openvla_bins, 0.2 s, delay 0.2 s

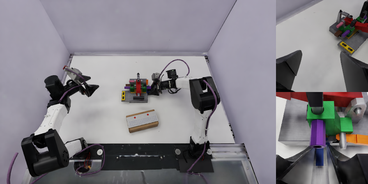R 78 -5 963, -94 18 30, 0 -85 53, 23. L -257 -58 784, 70 -53 48, 71 61 -35, 80. Camera 853, 1 -51 -86

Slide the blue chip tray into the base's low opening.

142 120 115 128 128 128 0 128 128 128 128 128 128 227
